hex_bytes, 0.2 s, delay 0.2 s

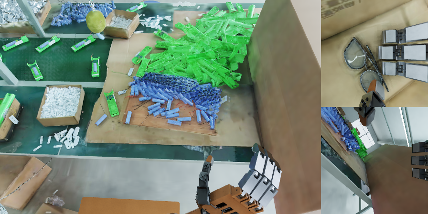R 212 726 251, 2 34 94, -100 0 2, 114, tips -129 -30 147, -226 -162 111, -203 -195 108, -176 -221 96. L -1031 779 498, 40 92 0, -80 35 -48, 26, tips -134 64 124, -123 96 121, -92 114 119, -75 145 110. Camera 884, -2 83 56, 100 3 0

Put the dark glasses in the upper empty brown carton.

80080080080080080000080080080080080080080080080080080080081D7C0787800800800BA38008008008008008007CF835818800800800
